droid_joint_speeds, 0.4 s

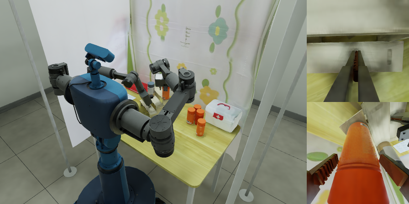R joints 12 99 -53 -95 -69 30, 521 -18 197, 42 28 -87, -57 82 -1, 68. L joints 4 88 -78 -70 76 -52, 445 69 55, 32 -15 -94, -44 -90 -1, 0. Camera -492 -752 940, 63 53 -56, 64 -77 0

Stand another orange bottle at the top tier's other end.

[0.21, -0.11, -0.15, 0.17, -0.10, 0.04, 0.00, 0.00, 0.00, 0.00, 0.00, 0.00, 0.00, 1.00]
